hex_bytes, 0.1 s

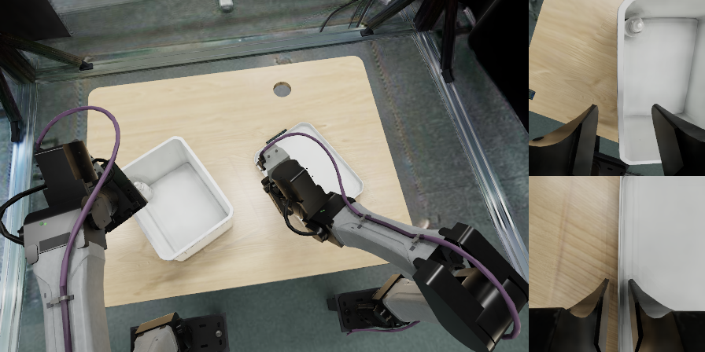R 36 795 246, -40 74 55, 79 -2 61, 19. L -274 643 170, -23 87 43, 80 -8 60, 55. Camera 826, 0 94 34, 100 0 0

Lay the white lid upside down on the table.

84C80E7727FE7E17FDC4C800800800800800800611
